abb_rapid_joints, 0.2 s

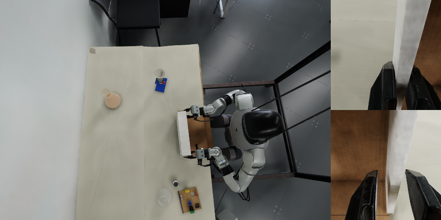R joints 6 -26 16 -37 28 31 -25, 285 -152 64, 95 -1 -31, -1 -100 0, 27. L joints -27 48 -64 -29 -50 -3 75, 301 95 68, 97 -2 -24, -2 -100 0, 9. Camera 417 89 1143, -2 -25 -97, -100 10 0
T_ROB_R: MoveAbsJ [6.3,-25.9,15.6,-37.1,28.2,30.7,-24.8], vmax, fine, tool0;
T_ROB_R: g_MoveTo 27.3;
T_ROB_L: MoveAbsJ [-26.5,48.5,-63.9,-29.2,-50.3,-2.5,74.9], vmax, fine, tool0;
T_ROB_L: g_MoveTo 8.8;

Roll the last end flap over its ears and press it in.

T_ROB_R: MoveAbsJ [16.7,-29.2,17.8,-46.3,23.8,27.7,-25.6], vmax, fine, tool0;
T_ROB_R: g_MoveTo 34.9;
T_ROB_L: MoveAbsJ [-26.4,48.8,-63.9,-29.0,-50.4,-2.8,74.4], vmax, fine, tool0;
T_ROB_L: g_MoveTo 0.0;
